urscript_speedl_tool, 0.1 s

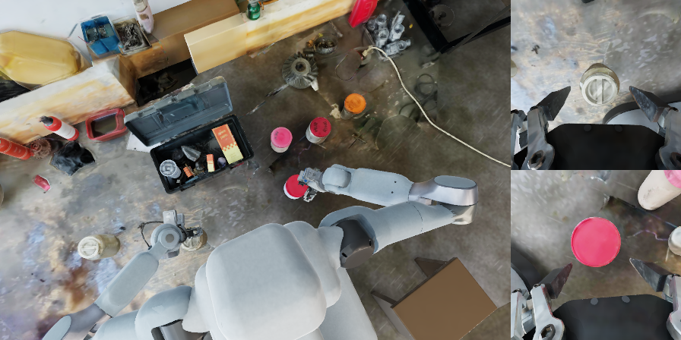R 223 1340 207, -20 98 7, 35 0 94, 101. L -276 1275 1, -1 100 5, 98 0 17, 101. Camera 1476, 0 98 20, 100 0 0

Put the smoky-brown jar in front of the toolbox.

speedl(in_tool([0.000, 0.000, 0.000, 0.00, 0.00, 0.00]), a=5) # right
rq_move(0) # right
speedl(in_tool([-0.026, 0.004, 0.005, -0.01, -0.03, 0.02]), a=5) # left
rq_move(0) # left
